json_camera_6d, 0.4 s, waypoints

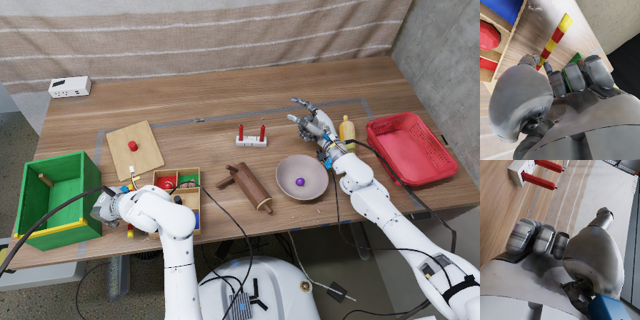R 155 -149 912, -97 -25 8, -22 58 -79, 95, tips -63 -111 233, -62 -224 231, -20 -142 134, 1 -143 131, 21 -149 124. L -324 143 859, 8 54 84, -100 4 8, 12, tips -61 154 216, -61 174 217, -32 149 122, -11 150 120, 9 156 113. Camera 850, 0 -54 -84
{"right": {"position": [0.155, -0.149, 0.912], "rotation": [-0.147, 0.779, 0.610, -0.215, 0.577, -0.788], "gripper": 0.095, "thumb": [-0.063, -0.111, 0.233], "index": [-0.062, -0.224, 0.231], "middle": [-0.020, -0.142, 0.134], "ring": [0.001, -0.143, 0.131], "little": [0.021, -0.149, 0.124]}, "left": {"position": [-0.324, 0.143, 0.859], "rotation": [-0.011, 0.843, -0.537, -0.996, 0.035, 0.076], "gripper": 0.012, "thumb": [-0.061, 0.154, 0.216], "index": [-0.061, 0.174, 0.217], "middle": [-0.032, 0.149, 0.122], "ring": [-0.011, 0.150, 0.120], "little": [0.009, 0.156, 0.113]}}

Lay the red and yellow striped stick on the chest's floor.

{"right": {"position": [0.155, -0.149, 0.912], "rotation": [-0.147, 0.779, 0.610, -0.215, 0.577, -0.788], "gripper": 0.095, "thumb": [-0.063, -0.111, 0.233], "index": [-0.062, -0.224, 0.231], "middle": [-0.020, -0.142, 0.134], "ring": [0.001, -0.143, 0.131], "little": [0.021, -0.149, 0.124]}, "left": {"position": [-0.324, 0.115, 0.820], "rotation": [-0.008, 0.850, -0.527, -0.996, 0.037, 0.076], "gripper": 0.000, "thumb": [-0.061, 0.154, 0.216], "index": [-0.061, 0.174, 0.217], "middle": [-0.032, 0.149, 0.122], "ring": [-0.011, 0.150, 0.120], "little": [0.009, 0.157, 0.113]}}
